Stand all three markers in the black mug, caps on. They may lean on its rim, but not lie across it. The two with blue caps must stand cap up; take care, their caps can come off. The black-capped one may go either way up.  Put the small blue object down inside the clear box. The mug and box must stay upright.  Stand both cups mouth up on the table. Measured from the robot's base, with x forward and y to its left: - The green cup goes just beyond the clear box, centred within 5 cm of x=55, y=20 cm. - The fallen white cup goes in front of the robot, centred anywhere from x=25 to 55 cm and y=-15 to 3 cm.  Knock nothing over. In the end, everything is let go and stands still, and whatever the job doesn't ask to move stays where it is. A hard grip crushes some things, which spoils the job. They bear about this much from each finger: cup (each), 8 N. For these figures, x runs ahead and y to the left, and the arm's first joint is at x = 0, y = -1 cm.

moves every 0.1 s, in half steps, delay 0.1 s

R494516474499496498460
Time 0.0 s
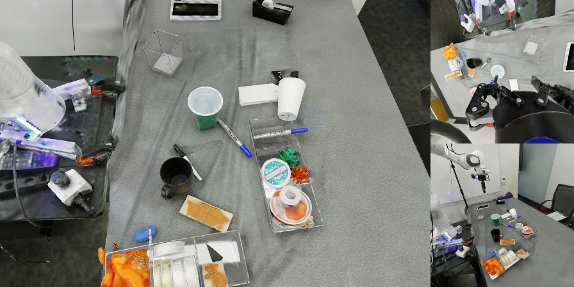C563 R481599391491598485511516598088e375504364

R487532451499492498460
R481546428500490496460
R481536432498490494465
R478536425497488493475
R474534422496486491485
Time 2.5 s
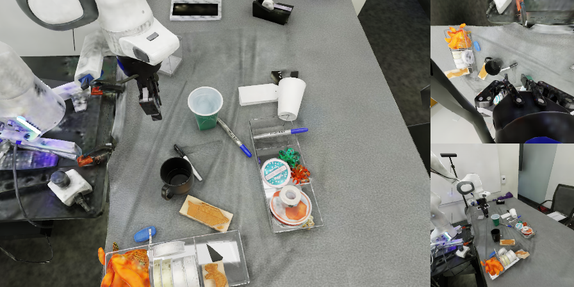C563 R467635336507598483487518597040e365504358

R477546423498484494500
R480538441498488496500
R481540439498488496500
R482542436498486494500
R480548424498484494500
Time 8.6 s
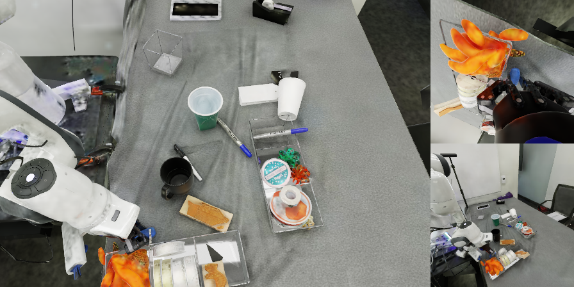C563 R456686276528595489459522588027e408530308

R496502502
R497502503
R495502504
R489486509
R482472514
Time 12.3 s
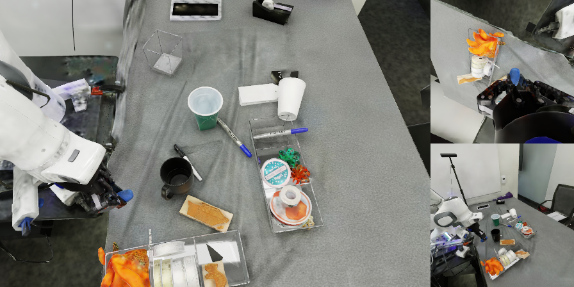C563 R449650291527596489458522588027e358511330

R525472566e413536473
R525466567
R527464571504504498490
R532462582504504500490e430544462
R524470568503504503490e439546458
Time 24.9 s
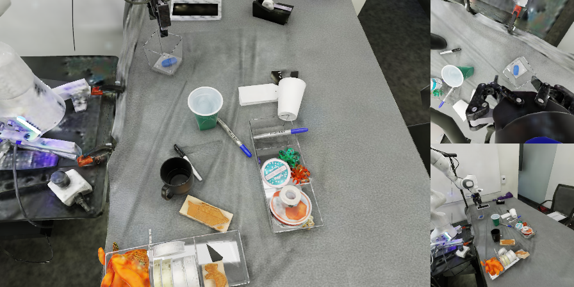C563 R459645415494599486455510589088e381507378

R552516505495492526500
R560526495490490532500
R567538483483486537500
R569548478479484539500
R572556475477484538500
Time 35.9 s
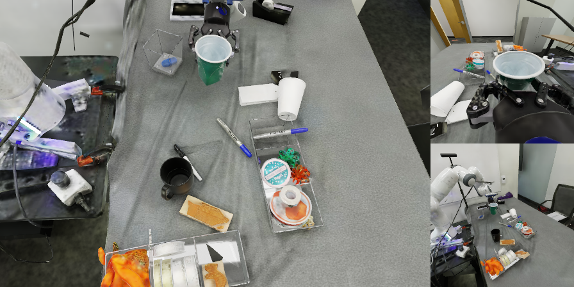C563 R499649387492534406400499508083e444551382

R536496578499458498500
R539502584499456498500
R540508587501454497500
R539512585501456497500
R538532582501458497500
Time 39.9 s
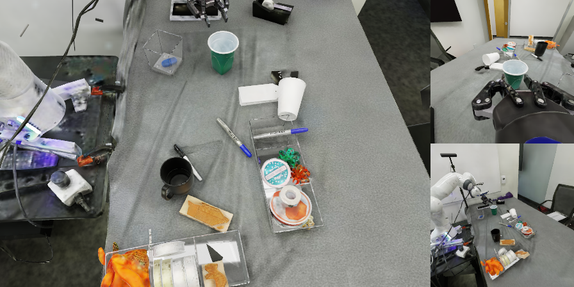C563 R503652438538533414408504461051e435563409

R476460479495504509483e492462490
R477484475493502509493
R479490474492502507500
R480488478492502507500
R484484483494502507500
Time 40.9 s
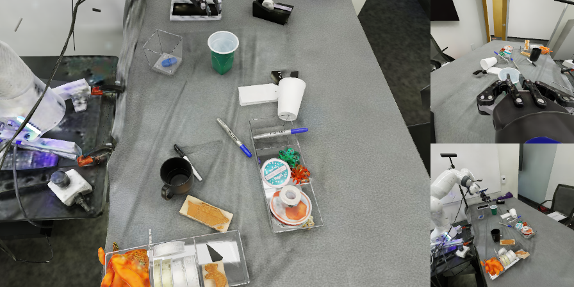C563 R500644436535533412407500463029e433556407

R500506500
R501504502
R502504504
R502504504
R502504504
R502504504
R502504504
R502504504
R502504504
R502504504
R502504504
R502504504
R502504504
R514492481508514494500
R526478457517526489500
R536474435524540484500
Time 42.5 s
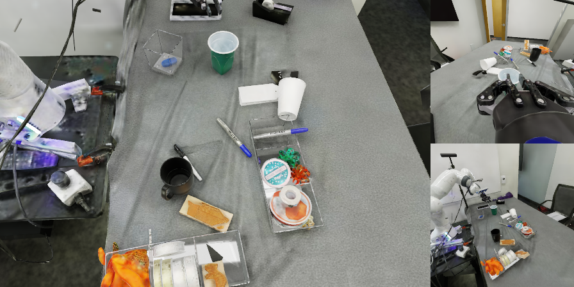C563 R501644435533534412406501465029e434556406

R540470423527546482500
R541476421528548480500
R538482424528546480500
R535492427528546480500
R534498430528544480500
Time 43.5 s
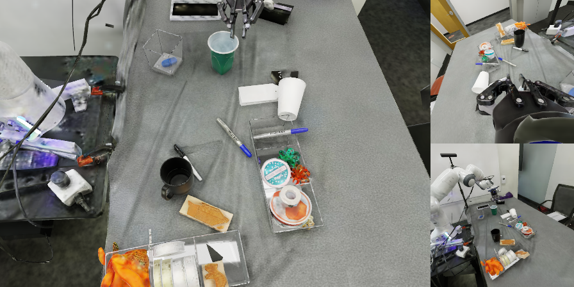C563 R518643405493559419407524526029e444553387

R539524428526546479500
R525516451517532484500
R525518451517534484500
R527522450518536482500
R522516463515528485500
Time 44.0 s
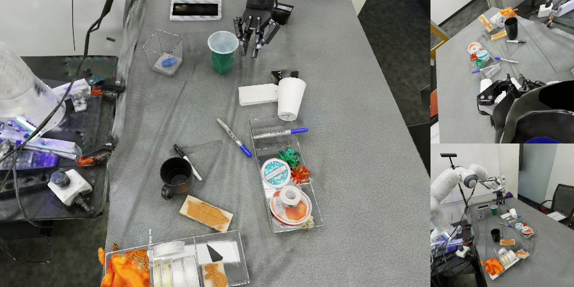C563 R525647392480571432419528552029e447553376

R528520452517532484500
R531522444519536483500e504494462
R524518458514530488500e502494473
R528518447516532487500
R531518444517536484500
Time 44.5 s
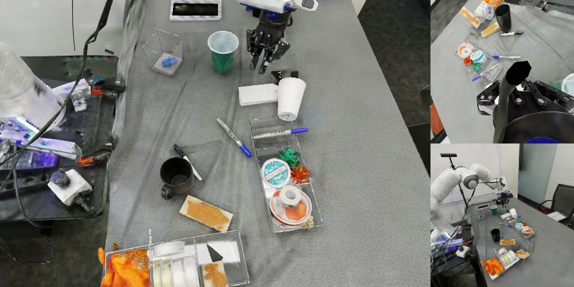C563 R531651382474580446434527570029e449553368

R524514458514528488500
R528518447516532487500
R533524443517538484500
R525520460513530488500
R530526451516532487500
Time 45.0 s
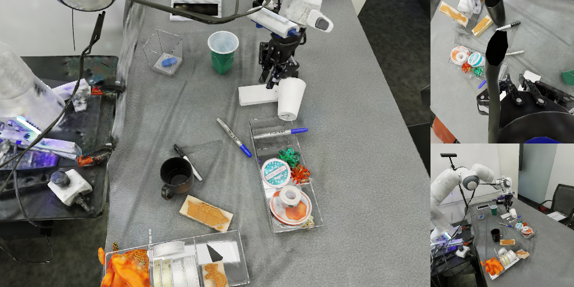C563 R537654372472587460452523585029e450554360

R534530447518536486500
R525526462514530488500
R530528451516534487500
R534530447518538486500
R528524463515530489500
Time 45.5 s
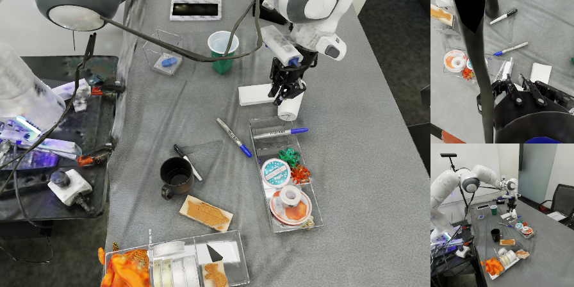C563 R542658362473593475471517594029e450556351

R530524457515530489500
R530524462515530489500
R529524464514530488500
R520518475510522492500
R517516478508518494500
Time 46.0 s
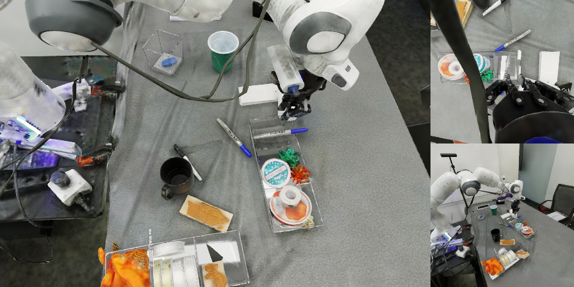C563 R548662353476597489490509599029e450558344

R515514485508516494500
R514514488508516494500
R512514487508516494500
R510512487507514495500
R510512487507514495500
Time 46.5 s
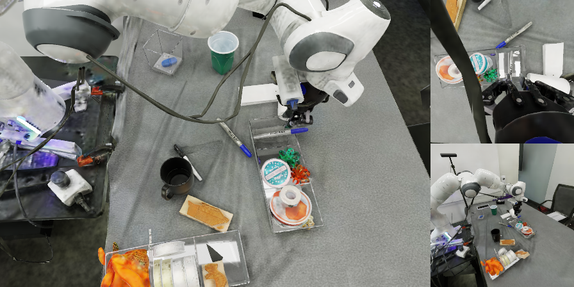C563 R551664349479598496499504600029e450560341

R509510490507512497500
R510510492507512497500
R507510495506510498500
R504508500504508498500
R502506504
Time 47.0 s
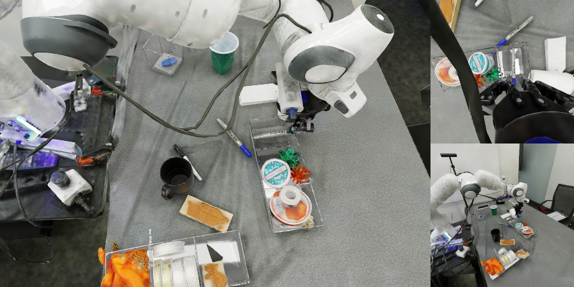C563 R552665346481598500505501600029e450561339

R500504506
R500504506
R500504506
R500504506
R500504504
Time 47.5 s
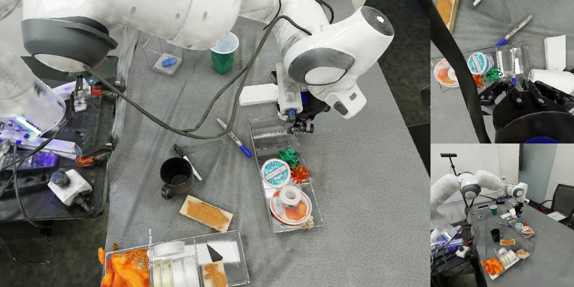C563 R553665346482598501506501600029e450562338

hold
hold
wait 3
R490528502
R482556503
R479556502
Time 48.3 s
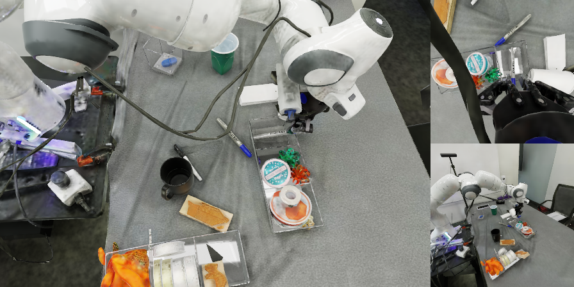C563 R553667347482598501507500600029e450563338

R476564499
R478562494
R482554492
R483546490494496500500
R486530486494496500500
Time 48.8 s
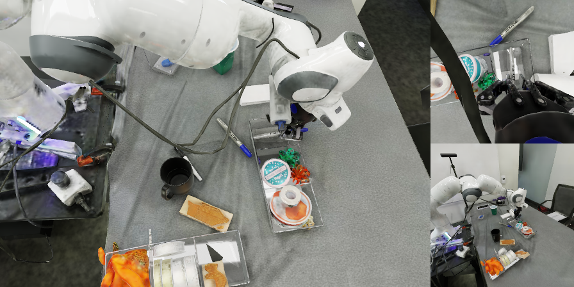C563 R550678349482598505508497600029e451566337

R489518485491496499500
R491508484491496499471
R491504484491496499471
R491502482491496499474
R491502482491496499484
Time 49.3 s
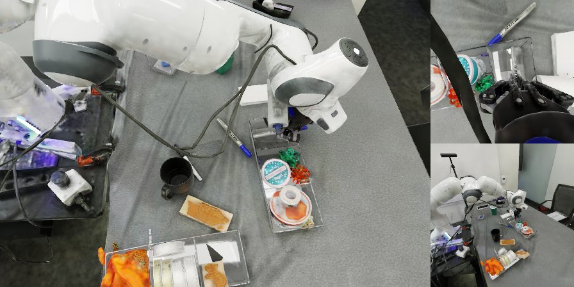C563 R550681349482598506508496600015e451568337

R491502482491496499486
R491502482491496499486
R489502485491496499486
R490502487494498500490
R489502489494498502490
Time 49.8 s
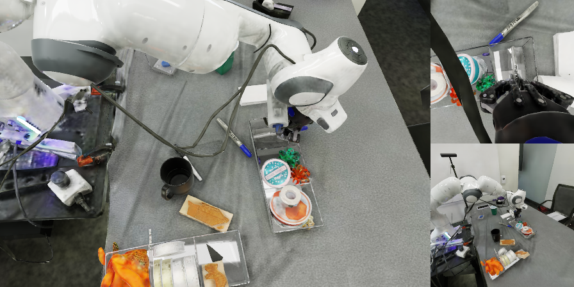C563 R550681348482598504507498600014e451567337

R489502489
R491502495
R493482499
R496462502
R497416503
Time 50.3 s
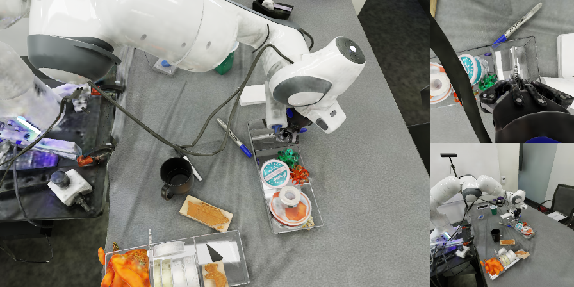C563 R549681346482598501507500600014e450565336

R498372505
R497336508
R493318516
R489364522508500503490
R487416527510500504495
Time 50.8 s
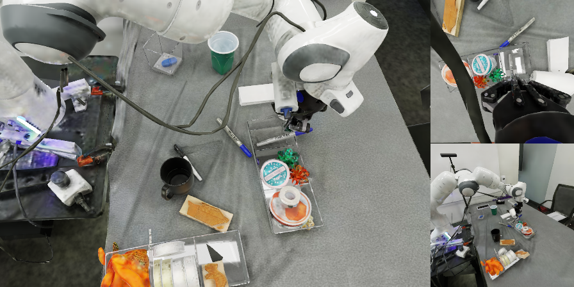C563 R550660343484599497506504600003e448556337

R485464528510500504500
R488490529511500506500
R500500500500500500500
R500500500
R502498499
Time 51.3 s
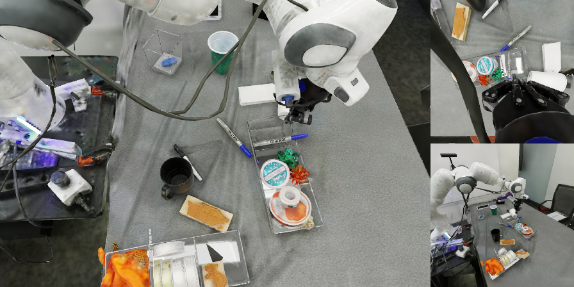C563 R549654343483598496506505600000e445551337

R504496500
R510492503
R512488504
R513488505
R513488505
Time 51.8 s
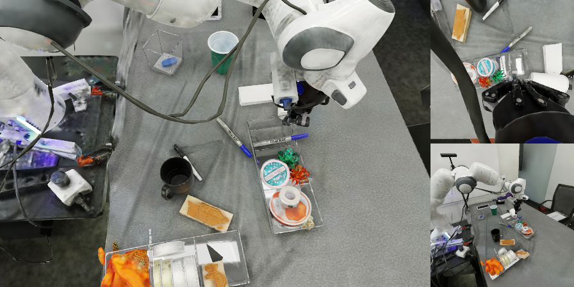C563 R548655343482598496506505600000e445551337

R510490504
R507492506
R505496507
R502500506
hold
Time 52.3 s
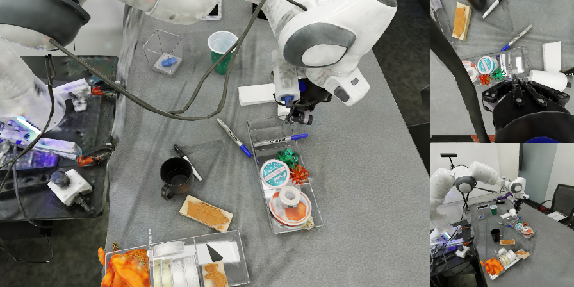C563 R549654343484599496506505600000e445550337

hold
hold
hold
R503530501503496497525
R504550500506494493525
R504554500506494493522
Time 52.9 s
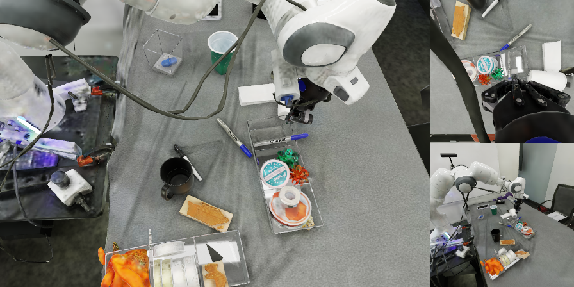C563 R549655344485599496506505600007e445550337

R503558497508494493513
R504554494506494493500
R505548496506494493500
R505540496507494495500
R505534496507494495500
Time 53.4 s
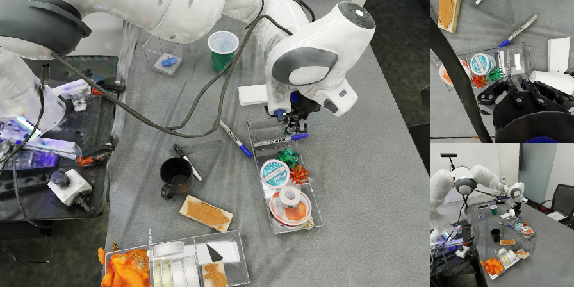C563 R550664344489599498504502600025e445552335

R505522496505494496500
R505520496504494498500
R505520496502494499500
R505522496502494499500
R505526496
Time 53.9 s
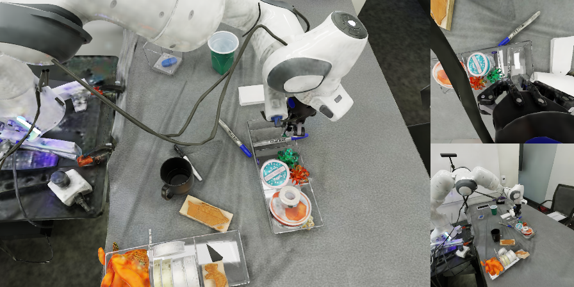C563 R550668344491600499504501600025e445553334

R505524496
R505518496
R506512493
R506508493
R506506493
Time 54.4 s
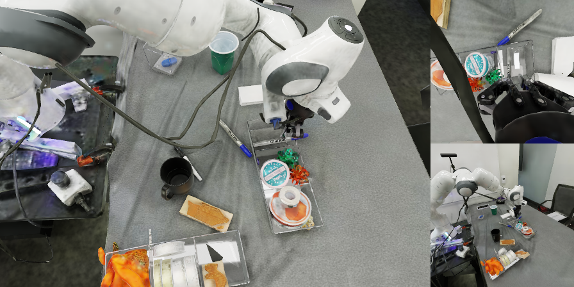C563 R549670345491600500503501600025e446555333

R506506493
R506506493
R507504495
R506502498
R504500500
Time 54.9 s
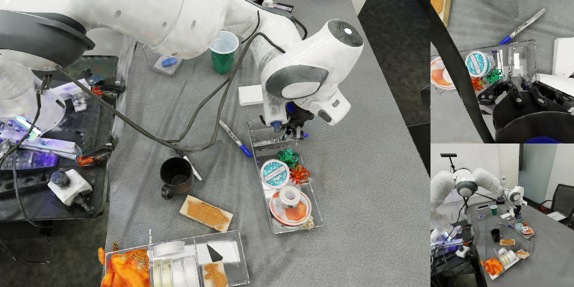C563 R550671344491600500501500600025e446555333

hold
hold
hold
hold
hold
hold
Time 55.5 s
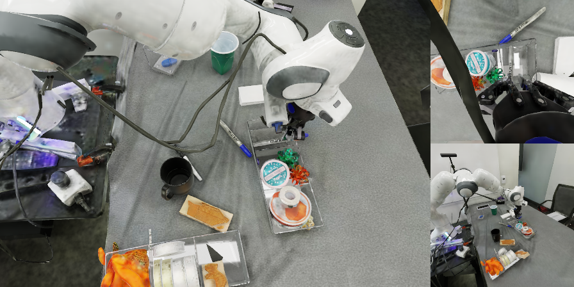C563 R550671343492600500501500600025e446556333

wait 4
R497510497
R495518498501502502500
R492526497
R493530499
R495530498501502502500
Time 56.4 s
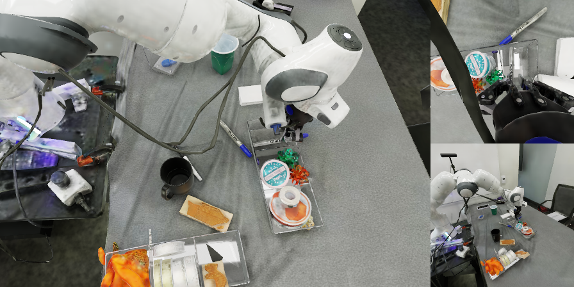C563 R549673343490600500501500600025e446557333

R496530500
R500528500
R503524501
R505522502
R505522502
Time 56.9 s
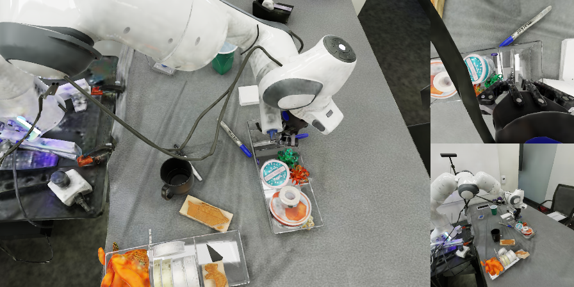C563 R548679343489599501502500600025e447559333

R504516500
R506512500
R506506500499500498475
R506502500499500498475
R506502500499500498478
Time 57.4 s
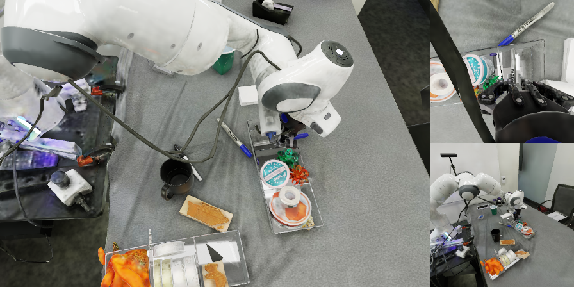C563 R548681343489599501502499600018e448561333

R504502498499500498486
R504502498499500498487
R502502499499500498487
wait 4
R503486501
R503470503
R502442506
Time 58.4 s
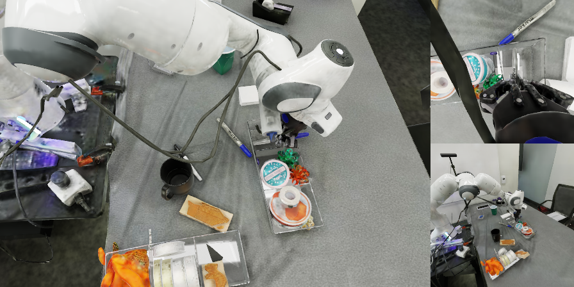C563 R548681343490599501502500600013e448560333

R501416508
R496390510
R485374511
R472362511501502508490
R463358511504502509490
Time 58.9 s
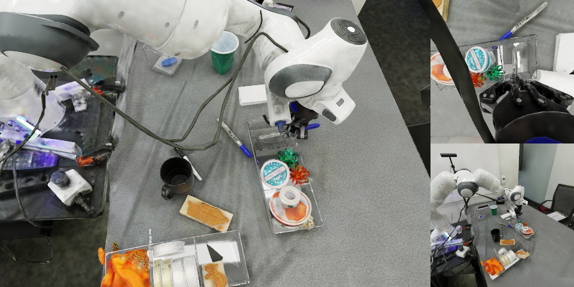C563 R553668343494600499501501600013e446555334

R461394510504502509490
R458434509504502509490
R456468509505500511490
R457488511506500510490
R461490511506500510490
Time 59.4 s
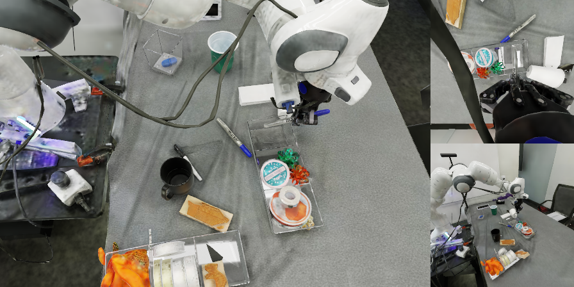C563 R553654343494600498502502600013e443548334

R465486510506502508490
R471482508505500507490
R480482504
R488488503
R494494500
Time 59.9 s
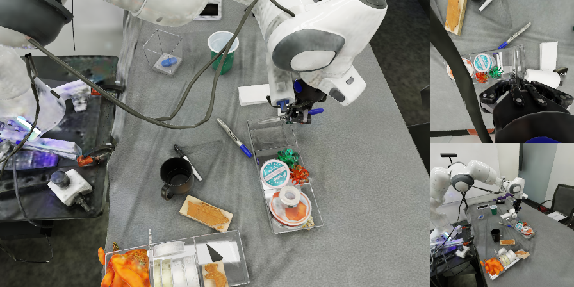C563 R549653345490600501503499600013e442546334

hold
R503504501
R504504500
R506504500
R506504500
R506504500
R506504500
R506504500
R506504500
R506504500
R506502500
R506502500
R506502500
R506502500
R506502500
R506500500
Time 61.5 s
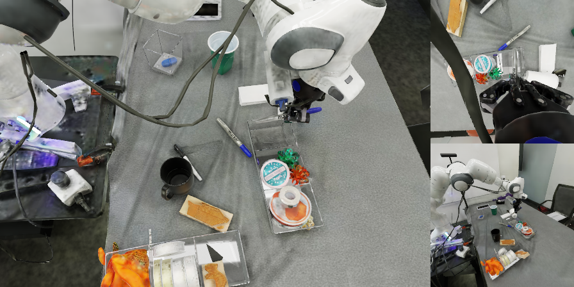C563 R548653345489599501502499600013e441545334

R504500500
hold
hold
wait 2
R479466491504490490490
R456432481509478479490
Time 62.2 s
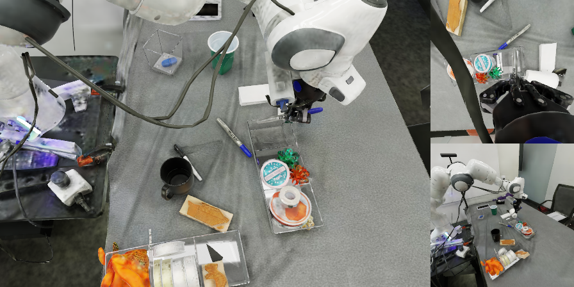C563 R549652345491600501501499600013e440544333

R428400471514470471490
R398380462513468469490
R400408467506476478490
R388418470502476480490
R388424479505472476490
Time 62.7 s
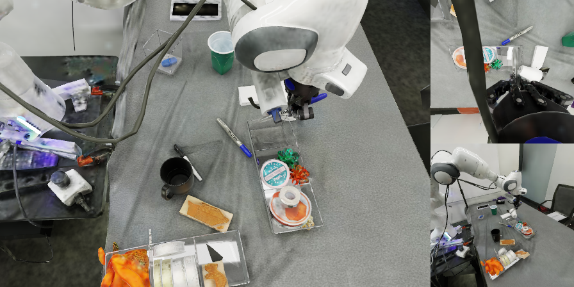C563 R545636340509599512484490598013e425531326

R381422478508468471490
R373422464507466469490
R367440455503468471490
R367460455501470471490e368420574
R389484466496478480490e402438573
